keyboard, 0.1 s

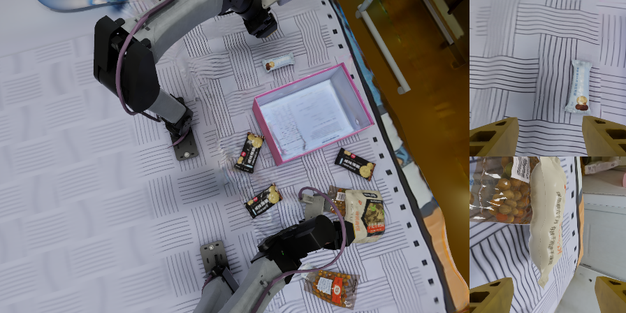R 272 709 -80, 83 55 10, 55 -83 4, 60. L 82 623 468, 50 82 27, 42 5 -91, 46. Camera 804, 0 99 16, 100 0 0

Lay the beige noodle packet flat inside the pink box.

R> d9 f8 k1 e1 j1 x1 L> d1 w1
